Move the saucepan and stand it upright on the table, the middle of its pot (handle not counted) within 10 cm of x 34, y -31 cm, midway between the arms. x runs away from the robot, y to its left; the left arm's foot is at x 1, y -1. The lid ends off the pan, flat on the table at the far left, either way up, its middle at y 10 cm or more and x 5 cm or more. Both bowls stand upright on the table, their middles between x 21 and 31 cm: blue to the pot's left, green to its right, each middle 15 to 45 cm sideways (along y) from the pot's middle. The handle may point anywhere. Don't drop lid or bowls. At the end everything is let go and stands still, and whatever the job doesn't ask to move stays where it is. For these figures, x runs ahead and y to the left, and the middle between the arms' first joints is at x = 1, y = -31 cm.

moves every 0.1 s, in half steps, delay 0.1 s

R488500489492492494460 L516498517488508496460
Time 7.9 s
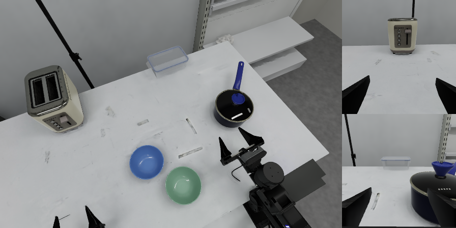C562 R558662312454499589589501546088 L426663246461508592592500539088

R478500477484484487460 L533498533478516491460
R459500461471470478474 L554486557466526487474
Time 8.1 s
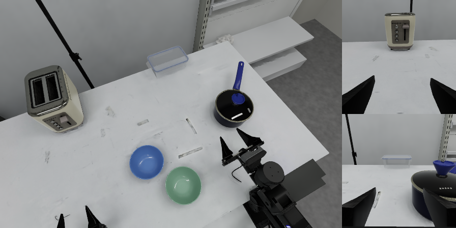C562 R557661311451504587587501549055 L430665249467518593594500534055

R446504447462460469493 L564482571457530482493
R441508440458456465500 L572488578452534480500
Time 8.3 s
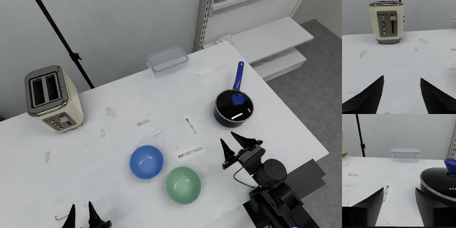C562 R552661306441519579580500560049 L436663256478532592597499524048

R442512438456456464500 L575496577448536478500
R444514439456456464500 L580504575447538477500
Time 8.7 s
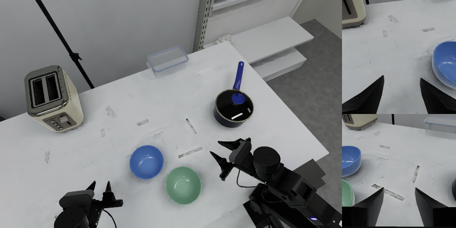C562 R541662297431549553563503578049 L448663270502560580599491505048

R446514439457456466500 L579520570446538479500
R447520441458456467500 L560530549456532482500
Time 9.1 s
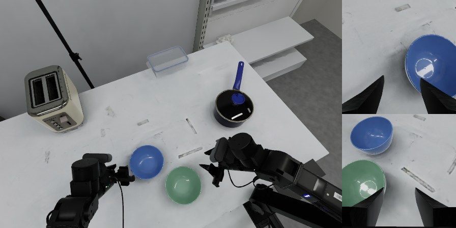C562 R529665286437577511539518590049 L461668283526581552596476489048

R474526471475472483500 L511506505493508496500
R490514484487484491500 L504498502
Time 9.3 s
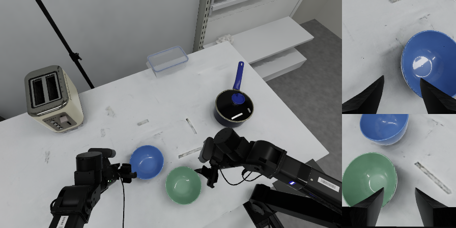C562 R527668284442581501534523591049 L462669284528583549596475488048

R495502493496492498500 L503498504
R497496496
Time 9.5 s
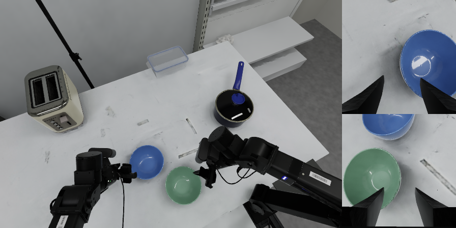C562 R526669282444583495531526592049 L462669284529583548596474487048

R498496499 L500498504
R498496499 L501498503
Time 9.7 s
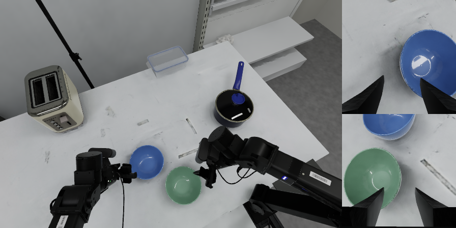C562 R526669282444583495530526592049 L462669284529583548596474487048

R498496499 L501498503
R498496499 L502498505
R498496499 L502498505
R498496499 L502498505
R499496497 L503500504
R499498497 L503498504
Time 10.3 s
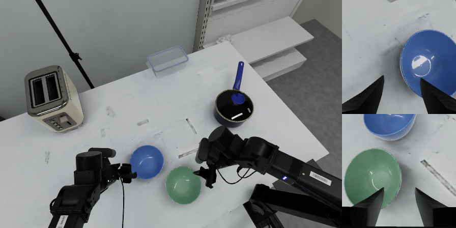C562 R526669282444582495530526592049 L462669284529583548596474487048

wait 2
R479528496 L510526519
R462554496 L522554536
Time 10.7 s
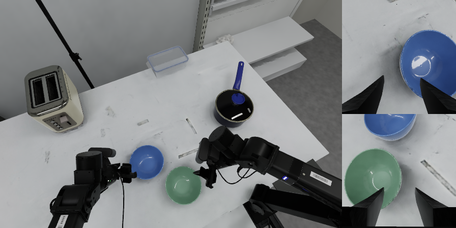C562 R525669282443582495529526592049 L462670284529583548596474487048

R457562500 L525562540
R460552504 L517552536
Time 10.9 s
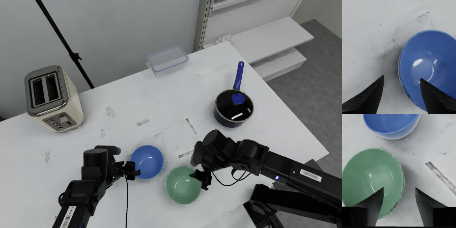C562 R521677281444583493528526592049 L466677288530583547595474485048

R475530505501504503460 L507528526504498500460
R489514503500502500460 L502512514502498501460
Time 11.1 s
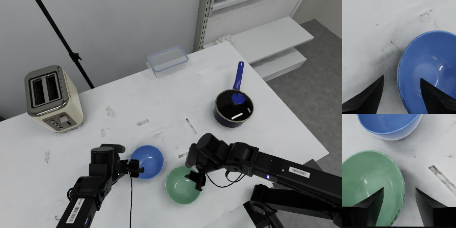C562 R518679281444583494528526592042 L466680290530583547595474485041

R496504503500502500466 L501502507502498501466
R499504502500502500485 L500502504502498501486
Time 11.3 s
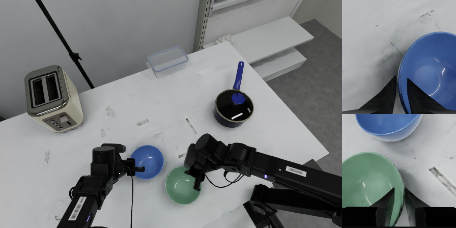C562 R517680281444582494529526592006 L467681291530583548595474485006

R499502502500502500495 L498502504500498500495
R499502502500502500495 L498502504500498500495
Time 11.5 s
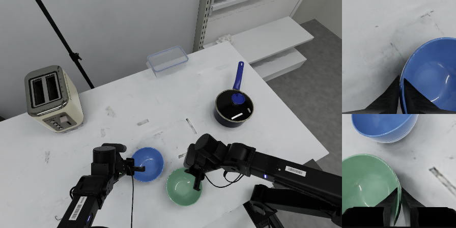C562 R517680281444582494529526592006 L467681291530583548596474485006

R499488502500502500495 L499486502500498500495
R499472502 L499472502
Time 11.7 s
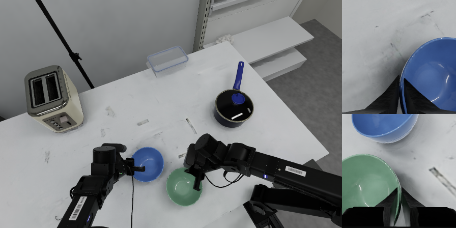C562 R517680281444582494529526592006 L467681291530583548596474486006

R500458500 L499456502
R502454501 L499450502
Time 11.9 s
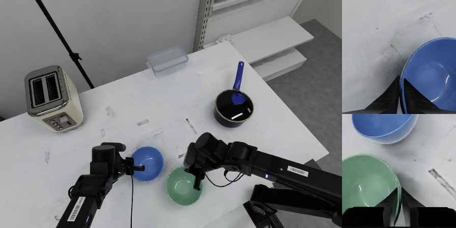C562 R517676282443582494528526592006 L467676291529583548596474486006

R504474500 L500470500
R503492499 L500490500
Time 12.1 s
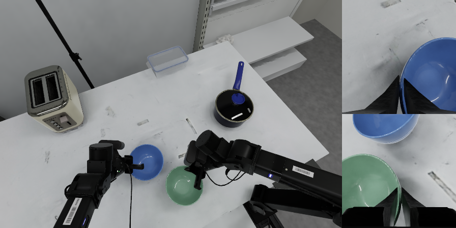C562 R517672282443582494528526592006 L467672291529582549596474485006

hold
hold
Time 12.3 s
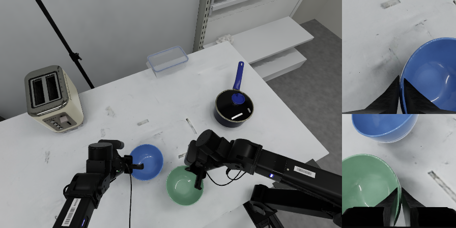C562 R517672281443582494528526592006 L467673291529583548596474486006

hold
hold
hold
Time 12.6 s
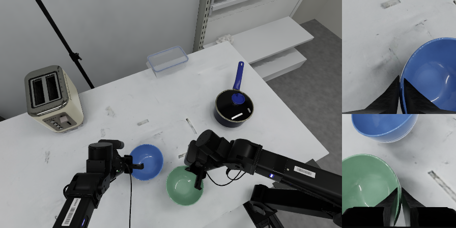C562 R517672281443582494529526592006 L467673291529583548596474486006

hold
hold
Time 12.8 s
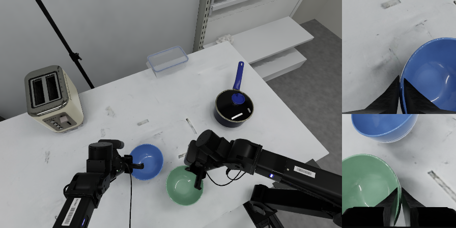C562 R517672282444582494529526592006 L467673291529583548596474486006

R519500516500508500495 L481500479500494500495
R536498530500518500495 L465500459500490500495
R565500549500532500495 L436498431500480500495
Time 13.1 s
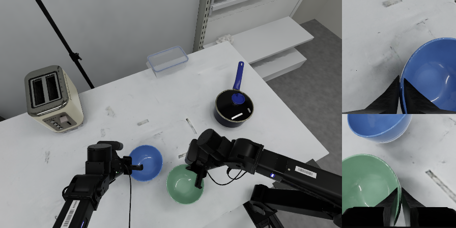C562 R520671285443582498534526590006 L464672288528583549596474489006

R585502562499542497495 L420498411500476500495
R596504572499548497495 L412500401500474500495
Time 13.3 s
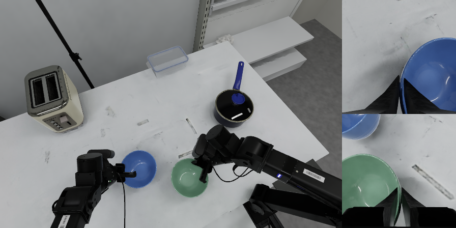C562 R526671289443582504543526587006 L458672282525582551596474495006

R597508573498548499495 L412504396500474500495
R590512565497542501495 L418506397500478500495
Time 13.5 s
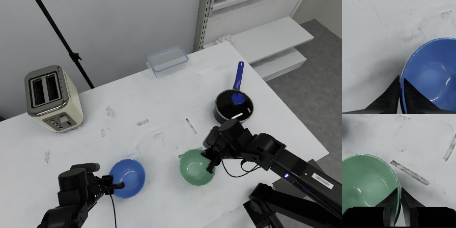C562 R538671299446582517562525575006 L446672270518582554596475507006

R582512558497538501495 L423508402500478500495
R554524539499524502495 L445522427499486497495
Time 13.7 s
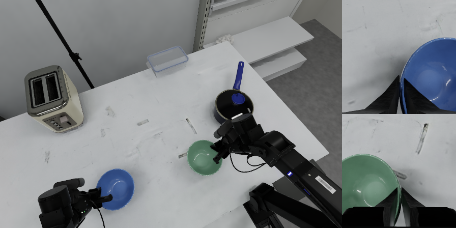C562 R546672305449583524572526565006 L438672260512582556595475516006

R534536522499512502495 L466534449499494497495
R513540509 L487542473
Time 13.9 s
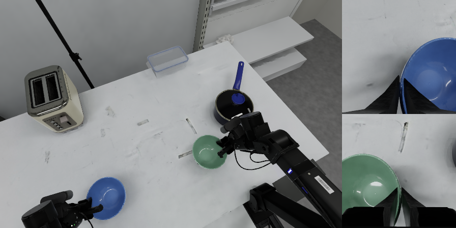C562 R550675307450583526575526561006 L434674256511582556595474520006

R503538506 L496540491
R497524501502496501539 L501522503504504500539
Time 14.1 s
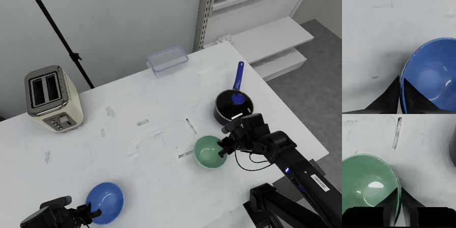C562 R551679308451583526576526560006 L433680253511583555594474521006

R497510501502498501539 L501508503504504502539
R497502501502498501529 L501500503504502502529
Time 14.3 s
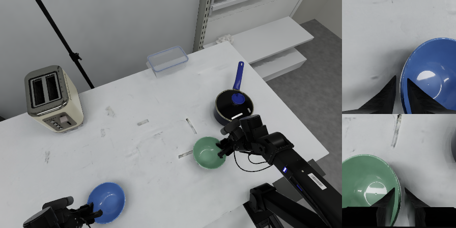C562 R551680309450583527576526560034 L433680253511582556594474520035

R501504498502498501509 L503502499502502501509
R501504498
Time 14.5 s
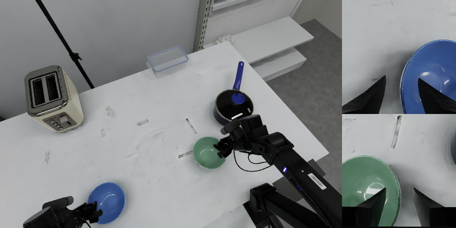C562 R551680309450582527576526560043 L433680253511582556595474520043

R499504497
R499504497
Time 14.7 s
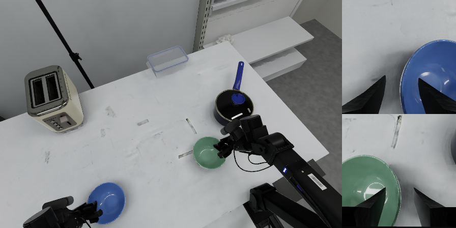C562 R551680309450582527575526561043 L433680253511582556595474520043

R499504497
hold
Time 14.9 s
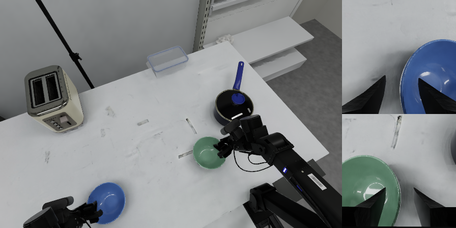C562 R551680309450582527575526561043 L433681253511582556595474520043

hold
hold
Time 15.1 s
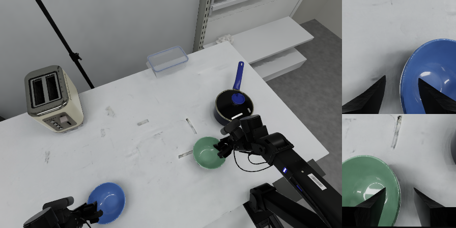C562 R551680309450582527575526561043 L433681253511582556595474519043

hold
hold
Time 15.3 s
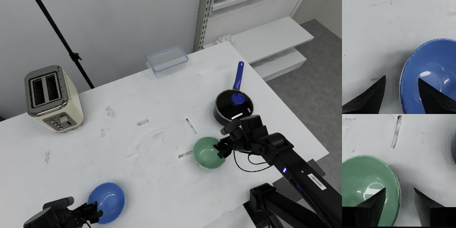C562 R551681309450582527575526561043 L433681253511582556595474519043

hold
hold
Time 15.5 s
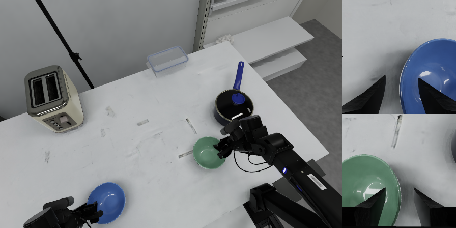C562 R551681308450582527575526561043 L433681253511582556595474519043

hold
R515478492501496498500 L498478486
R528456485501494498500 L494456472
R537432499507470486511 L493430465
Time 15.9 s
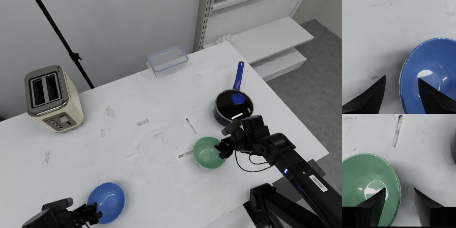C562 R553677308450582527574525562043 L433676251510581557595475519043

R542422515514448473511 L497416462
R537426542516436468506 L501426471
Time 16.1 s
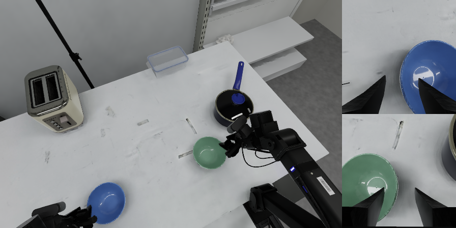C562 R557668310452584525567516573053 L431668249510581558595475519043

R533436558516432465500 L506444480
R531442570517432466500 L505472489
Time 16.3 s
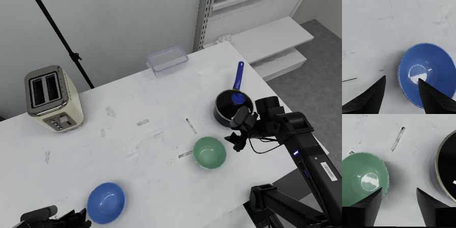C562 R559661317456588520551506586053 L432662247510581557595475518043

R535444572518432464500 L504490493
R536448575517432464500 L501500494
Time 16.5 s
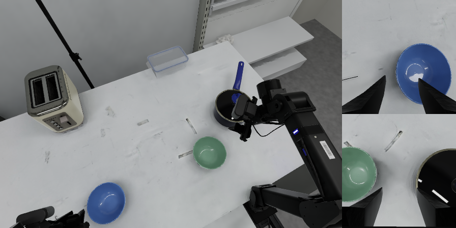C562 R562655325462591518532495595053 L432661247511582557595475518043

R535452576516432465500
R536462579518434464500
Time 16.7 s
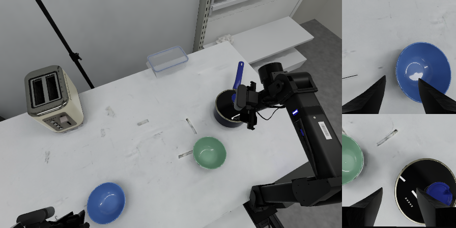C562 R565650334468593517510486598053 L432661246511582556595475519043

R537468582523434465500
R538478587524434463500
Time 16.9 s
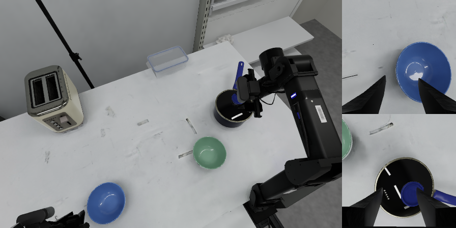C562 R568646343474595520488477597053 L432661246511582556595475519043

R541488591524436463500
R541510591520436461500
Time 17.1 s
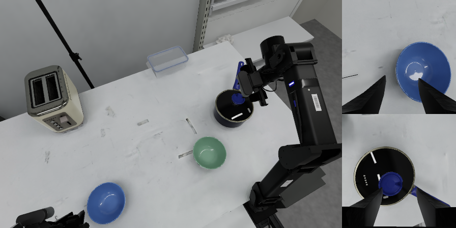C562 R570644351479595523471471591053 L432661246511582556595474519043

R540524593516436461500
R538542592511436461500
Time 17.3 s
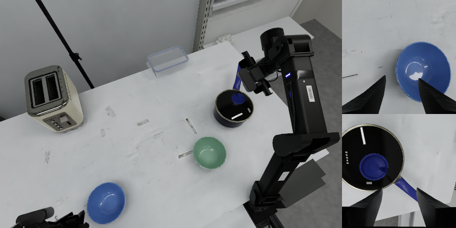C562 R575646363487595528445469578053 L432661246511582556595474519043

R537556585507436461500
R537562582504436462500
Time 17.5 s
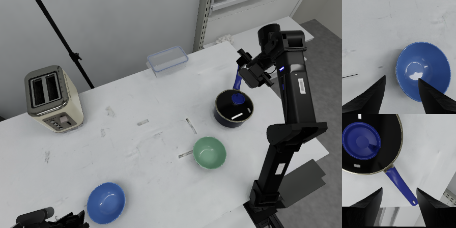C562 R578650371492595530428474564053 L432661246511582556595474519043

R536562584505436464500
R529560562504448471500
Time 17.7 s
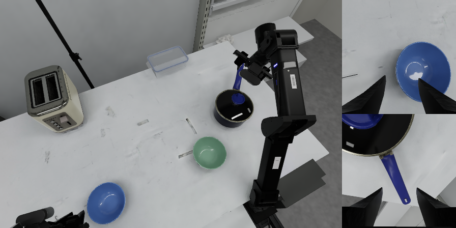C562 R581655381496594533414480547053 L432661246511582556595474519043

R523556539504458475500
R513530523503476486500
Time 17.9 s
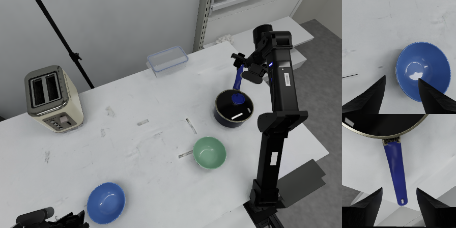C562 R583661384498595532408486537053 L432661246511582556595474519043

R506506510504490493500
R504504497
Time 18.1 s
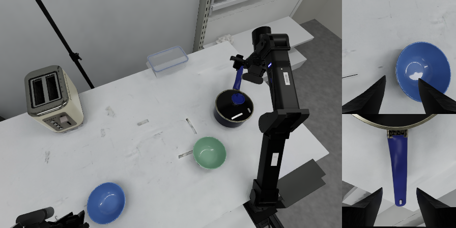C562 R584662386499594535405488530053 L432661246511582556595474519043

R505510496
R503508495
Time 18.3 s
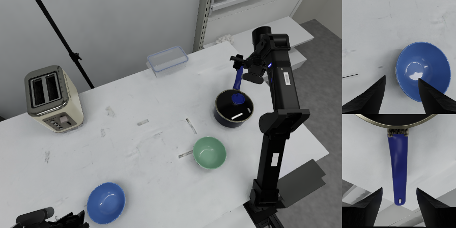C562 R584662386499594535405488529053 L432661246511582556595474519043

R503508495
R503508495
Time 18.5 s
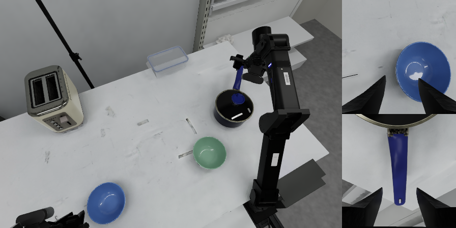C562 R584662386499594535405488529053 L432661246511582556595474519043

R503508495
R505506494
R505508494
R505508494
R503506495
R503506495
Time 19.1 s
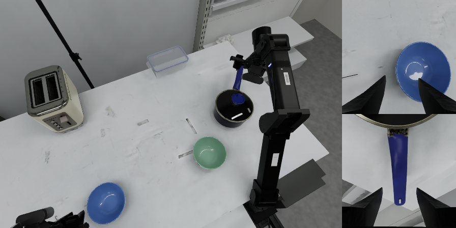C562 R584662386499594535405488529053 L432661246511582556595474519043

R503508495
R504510493494502499500
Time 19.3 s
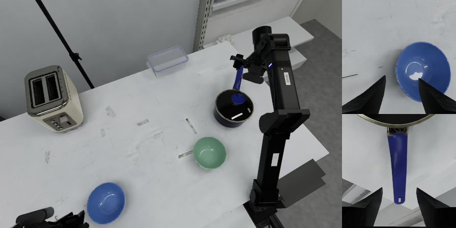C562 R584661386499593536405488529053 L432661246511582556595474519043

R504510493494502499500
R504512493494502499500
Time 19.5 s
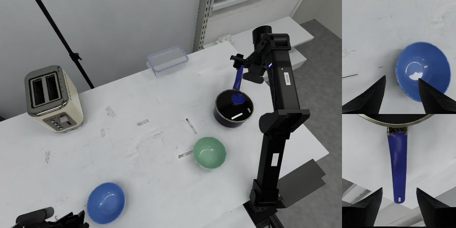C562 R584661386499593536405488529053 L432661246511582556595474519043

R504516493494502499500
R503516495494502499500
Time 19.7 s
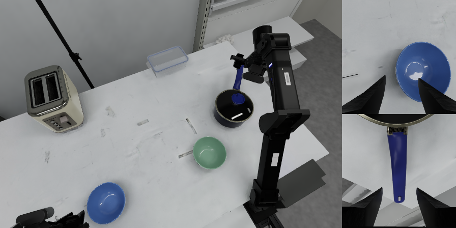C562 R584661386499594535405488529053 L432661246511582556595474519043

R503512495495502497500
R503508495
